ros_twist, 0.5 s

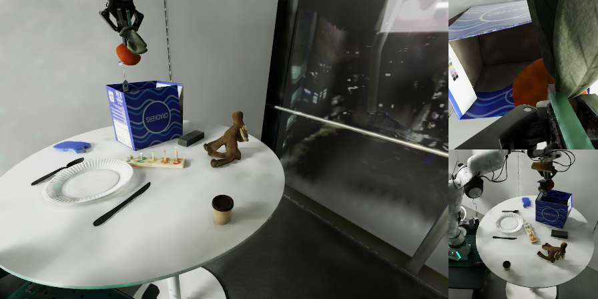R 627 291 383, 13 10 -99, -90 43 -7, 11. Camera 34 -317 374, 83 33 -44, 39 -92 4

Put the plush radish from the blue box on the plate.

twist: {linear: {x: -0.208, y: -0.079, z: -0.139}, angular: {x: 0.39, y: 0.71, z: 0.13}}
gripper: {position: 0.000}
